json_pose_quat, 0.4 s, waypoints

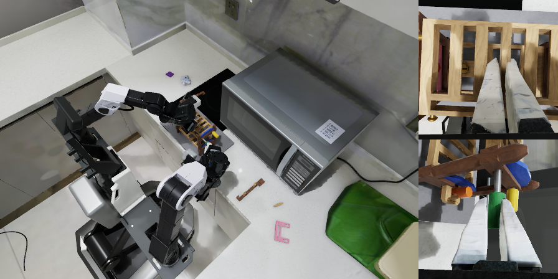R 367 -143 138, 57 76 -32, 49 -1 87, 16. L 400 -15 142, 64 -2 -77, -2 -100 1, 8. Camera 37 -514 989, 35 39 -85, 74 -67 0
{"right": {"position": [0.367, -0.143, 0.138], "rotation": [0.070, 0.410, 0.701, 0.579], "gripper": 0.016}, "left": {"position": [0.400, -0.015, 0.142], "rotation": [0.009, 0.940, -0.009, 0.340], "gripper": 0.008}}

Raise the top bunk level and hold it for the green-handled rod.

{"right": {"position": [0.368, -0.143, 0.136], "rotation": [0.071, 0.404, 0.703, 0.581], "gripper": 0.000}, "left": {"position": [0.400, -0.015, 0.141], "rotation": [0.006, 0.941, -0.010, 0.339], "gripper": 0.023}}
